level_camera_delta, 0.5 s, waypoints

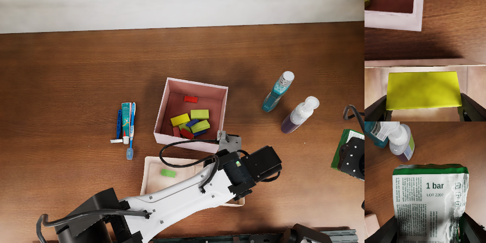R 349 519 134, 18 89 43, 92 0 -39, 49. L 99 700 138, 2 95 30, 99 2 -10, 58. Camera 794, -1 93 37, 100 1 0

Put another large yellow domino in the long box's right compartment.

R500500500501500499487 L496562498502497500485
